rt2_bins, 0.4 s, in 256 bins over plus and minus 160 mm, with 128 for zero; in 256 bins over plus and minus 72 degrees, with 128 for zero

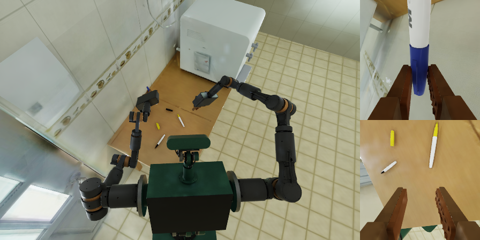R 532 -92 196, -9 52 -85, 43 -75 -50, 23. L 670 210 217, 94 1 -34, -15 91 -38, 12. Camera -119 46 1204, 49 -3 -87, -5 -100 1

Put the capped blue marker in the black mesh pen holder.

0 128 128 128 128 128 128 171 112 156 144 164 106 121 255
